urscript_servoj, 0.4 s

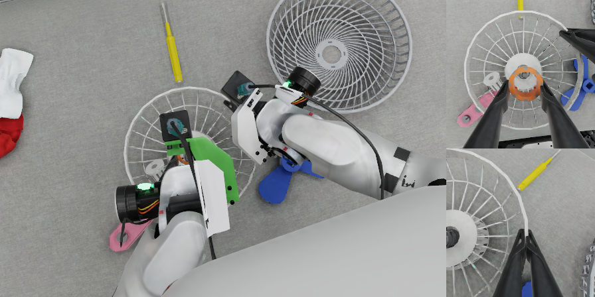R joints -46 -21 59 19 41 -10 29, 359 -43 82, 65 39 -65, 57 -82 8, 3. L joints -31 9 -40 -16 -6 36 83, 292 37 143, 59 -12 -80, -16 -99 3, 30. Camera 159 37 797, 19 -6 -98, -32 -95 0
servoj([-0.8011, -0.3749, 1.0238, 0.3402, 0.7078, -0.1827, 0.4991]) # right
rq_move(239) # right
servoj([-0.5393, 0.1602, -0.7065, -0.2834, -0.0990, 0.6338, 1.4423]) # left
rq_move(72) # left

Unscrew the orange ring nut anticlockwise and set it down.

rq_move(255) # right
servoj([-0.0181, 0.6497, -0.5551, -0.6687, -0.4092, 0.1193, 0.8380]) # left
rq_move(142) # left
